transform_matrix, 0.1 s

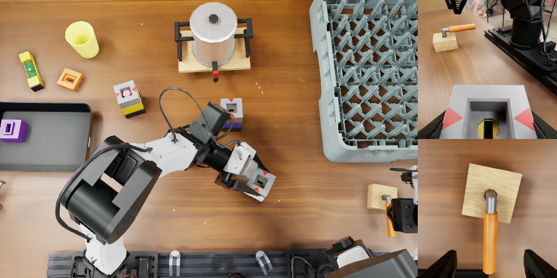R 110 -401 100, 19 1 -98, -1 -100 -1, 54. L 182 -90 97, -47 -84 -26, -87 49 -1, 52. Camera 33 24 898, 30 0 -95, -1 -100 -1
right matrix: 0.981 -0.008 0.193 0.110 -0.010 -1.000 0.005 -0.401 0.193 -0.007 -0.981 0.100; gripper: 0.054
left matrix: -0.138 -0.874 -0.466 0.182 -0.226 0.486 -0.844 -0.090 0.964 -0.011 -0.264 0.097; gripper: 0.052

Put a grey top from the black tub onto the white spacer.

right matrix: 0.981 -0.008 0.194 0.110 -0.009 -1.000 0.005 -0.401 0.194 -0.006 -0.981 0.100
left matrix: -0.117 -0.874 -0.471 0.177 -0.234 0.485 -0.843 -0.086 0.965 0.012 -0.261 0.080; gripper: 0.042
